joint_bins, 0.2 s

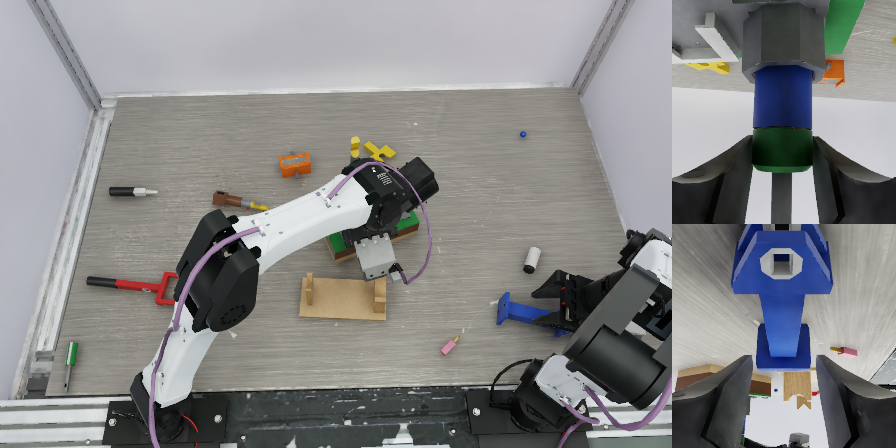R joints -43 80 43 -63 -17 60, 163 -349 59, 8 33 -94, -97 25 0, 47. L joints -56 124 112 -67 -29 112, 357 -22 141, 49 14 -86, -26 97 1, 41. Camera -182 16 959, 51 -1 -86, -3 -100 -1

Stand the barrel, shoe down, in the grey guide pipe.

128 128 128 128 128 128 135 128 128 125 131 128 128 86
